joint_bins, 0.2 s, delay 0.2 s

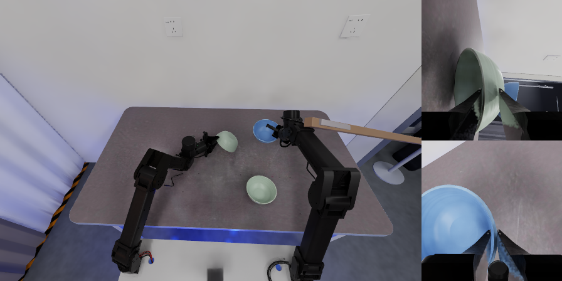R joints 2 114 99 -34 4 30, 540 -299 152, 64 -7 -77, -40 -88 -25, 7. L joints -20 141 85 53 32 -90, 559 4 85, 62 -78 -6, 8 -1 100, 20. Camera -63 8 800, 65 3 -76, 5 -100 0

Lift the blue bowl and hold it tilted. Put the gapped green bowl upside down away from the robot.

128 128 128 128 128 128 0 130 122 127 109 130 137 185
